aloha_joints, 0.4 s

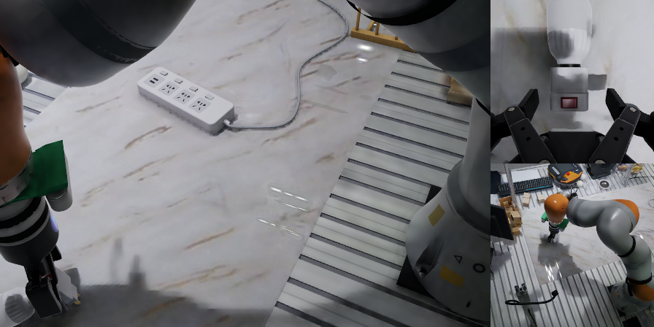R joints 33 47 -2 -75 2 58 -13, 535 335 49, 0 0 -100, 69 -72 0, 88. Camera 88 554 743, 33 -58 -74, -89 -45 -4
[0.582, 0.823, -0.039, -1.313, 0.042, 1.008, -0.235, 1.00]

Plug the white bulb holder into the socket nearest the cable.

[0.583, 0.830, -0.039, -1.318, 0.042, 0.998, -0.235, 0.54]
